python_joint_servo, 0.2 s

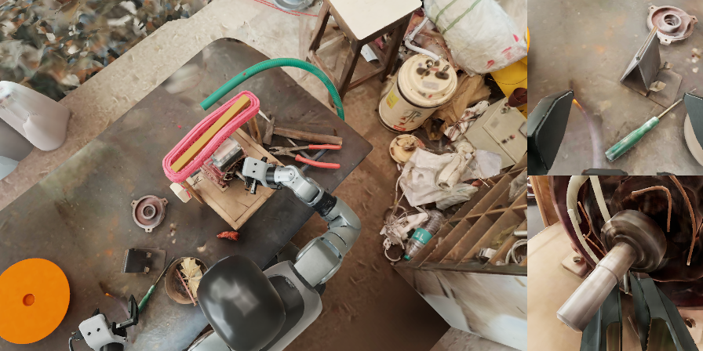R joints -13 -40 -7 -23 28 40 36, 308 -153 72, 69 56 -46, 63 -78 0, 8. L joints -6 48 53 -42 2 86 -82, 223 288 141, 76 -28 -59, -32 -95 3, 82. Camera 66 -58 1008, 20 -15 -97, -64 -77 -1
right.servo_j([-0.235, -0.694, -0.115, -0.401, 0.480, 0.702, 0.629])
right.gripper.move(0.008)
left.servo_j([-0.101, 0.843, 0.930, -0.729, 0.030, 1.498, -1.428])
left.gripper.move(0.082)

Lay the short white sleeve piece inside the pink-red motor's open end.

right.servo_j([-0.231, -0.695, -0.118, -0.402, 0.480, 0.705, 0.624])
right.gripper.move(0.009)
